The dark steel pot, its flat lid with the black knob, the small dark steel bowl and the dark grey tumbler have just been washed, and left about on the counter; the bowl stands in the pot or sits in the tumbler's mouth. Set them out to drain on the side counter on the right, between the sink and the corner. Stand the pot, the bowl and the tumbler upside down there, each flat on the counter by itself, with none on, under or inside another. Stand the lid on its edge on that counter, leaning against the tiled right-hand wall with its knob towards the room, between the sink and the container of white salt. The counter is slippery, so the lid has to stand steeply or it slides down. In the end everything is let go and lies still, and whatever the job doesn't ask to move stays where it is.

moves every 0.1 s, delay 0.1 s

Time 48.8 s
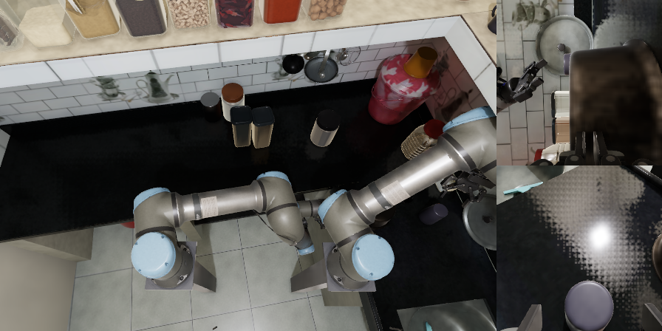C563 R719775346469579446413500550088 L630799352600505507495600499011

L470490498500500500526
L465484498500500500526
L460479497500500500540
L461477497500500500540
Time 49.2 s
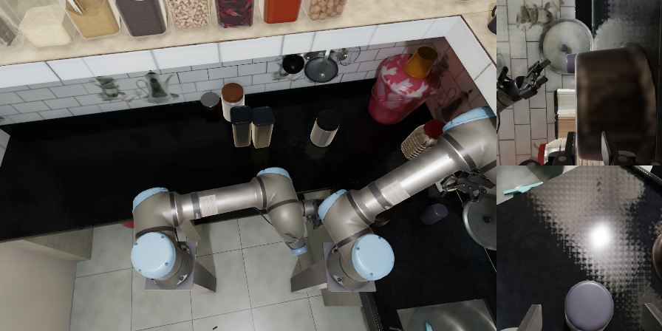C563 R719775346469579446413500550088 L619796351600506507494600499032

L468480498500500499540
L476484499500500499537
L488491499500500499524
L495495500500500500512
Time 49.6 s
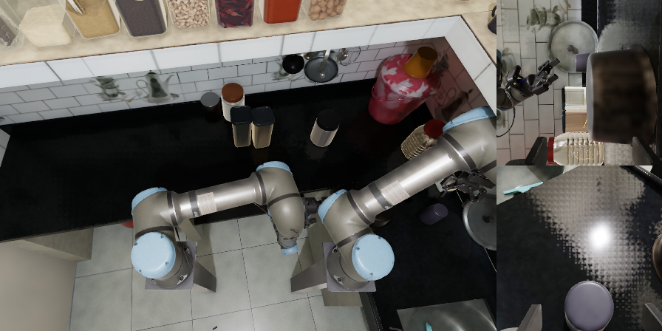C563 R719775346469579446413500550088 L608790351600505507495600499082

hold
hold
hold
hold
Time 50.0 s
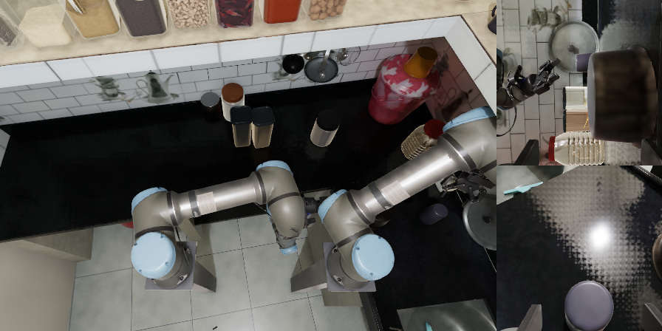C563 R719775346469579446413500550088 L608790351600505507495600499088

hold
hold
hold
hold
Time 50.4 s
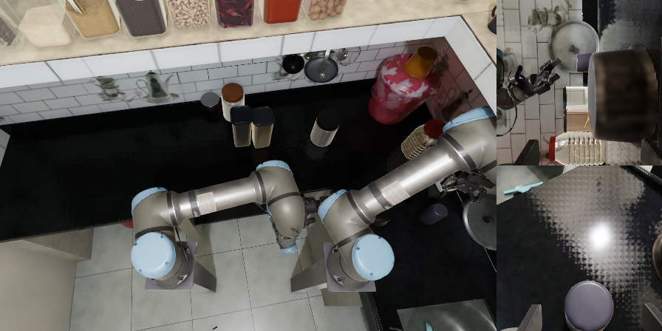C563 R719775346469579446413500550088 L608789351600505507495600499088

hold
hold
hold
hold
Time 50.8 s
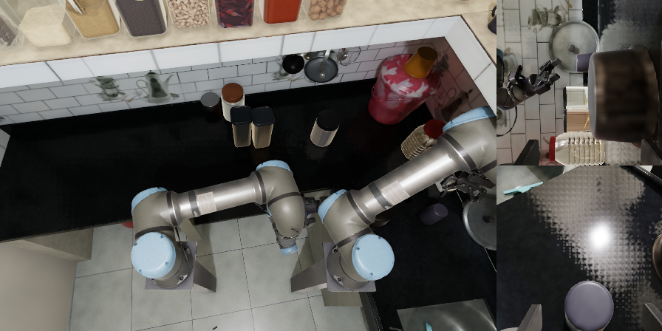C563 R719775346469579446413500550088 L608789351600505507495600499088

done
